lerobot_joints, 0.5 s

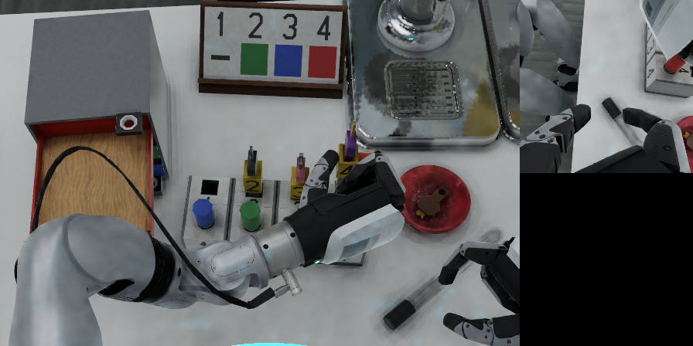R joints 48 -76 -9 -8 0 -33 -9, 218 -186 130, 2 69 -72, 99 6 9, 32, tips 11 109 169, 8 162 177, -1 112 105, -22 117 102, -41 128 102. L joints -77 23 -130 12 100 53 -17, 381 -91 145, 94 -3 -34, -4 -100 -3, 39, tips 13 106 164, 20 167 177, 17 111 102, 38 117 97, 57 126 94. Camera -18 -4 843, 48 3 -88, 2 -100 -3
{"right_j1.pos": 48.3, "right_j2.pos": -76.0, "right_j3.pos": -8.5, "right_j4.pos": -8.0, "right_j5.pos": 0.4, "right_j6.pos": -33.4, "right_j7.pos": -9.1, "right_grip.pos": 33, "right_thumb_x.pos": 11.4, "right_thumb_y.pos": 109.1, "right_thumb_z.pos": 169.3, "right_index_x.pos": 7.6, "right_index_y.pos": 161.6, "right_index_z.pos": 176.8, "right_middle_x.pos": -1.2, "right_middle_y.pos": 112.1, "right_middle_z.pos": 104.5, "right_ring_x.pos": -21.9, "right_ring_y.pos": 117.0, "right_ring_z.pos": 101.9, "right_little_x.pos": -41.1, "right_little_y.pos": 127.6, "right_little_z.pos": 102.2, "left_j1.pos": -77.4, "left_j2.pos": 23.2, "left_j3.pos": -129.8, "left_j4.pos": 11.7, "left_j5.pos": 99.5, "left_j6.pos": 53.3, "left_j7.pos": -17.3, "left_grip.pos": 41, "left_thumb_x.pos": 13.4, "left_thumb_y.pos": 106.4, "left_thumb_z.pos": 164.1, "left_index_x.pos": 19.7, "left_index_y.pos": 167.2, "left_index_z.pos": 177.2, "left_middle_x.pos": 17.0, "left_middle_y.pos": 111.5, "left_middle_z.pos": 101.7, "left_ring_x.pos": 37.8, "left_ring_y.pos": 117.2, "left_ring_z.pos": 96.8, "left_little_x.pos": 57.0, "left_little_y.pos": 125.6, "left_little_z.pos": 93.5}

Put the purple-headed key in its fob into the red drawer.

{"right_j1.pos": 48.3, "right_j2.pos": -76.0, "right_j3.pos": -8.5, "right_j4.pos": -8.0, "right_j5.pos": 0.4, "right_j6.pos": -33.4, "right_j7.pos": -9.1, "right_grip.pos": 39, "right_thumb_x.pos": 11.4, "right_thumb_y.pos": 109.7, "right_thumb_z.pos": 169.1, "right_index_x.pos": 7.6, "right_index_y.pos": 161.6, "right_index_z.pos": 176.8, "right_middle_x.pos": -1.2, "right_middle_y.pos": 112.1, "right_middle_z.pos": 104.5, "right_ring_x.pos": -21.9, "right_ring_y.pos": 117.0, "right_ring_z.pos": 101.7, "right_little_x.pos": -41.1, "right_little_y.pos": 127.6, "right_little_z.pos": 102.1, "left_j1.pos": -92.2, "left_j2.pos": 35.3, "left_j3.pos": -119.7, "left_j4.pos": -17.9, "left_j5.pos": 79.2, "left_j6.pos": 47.6, "left_j7.pos": -21.5, "left_grip.pos": 25, "left_thumb_x.pos": 13.5, "left_thumb_y.pos": 106.3, "left_thumb_z.pos": 164.1, "left_index_x.pos": 19.7, "left_index_y.pos": 167.2, "left_index_z.pos": 177.2, "left_middle_x.pos": 17.0, "left_middle_y.pos": 111.5, "left_middle_z.pos": 101.6, "left_ring_x.pos": 37.8, "left_ring_y.pos": 117.2, "left_ring_z.pos": 96.8, "left_little_x.pos": 57.0, "left_little_y.pos": 125.6, "left_little_z.pos": 93.5}
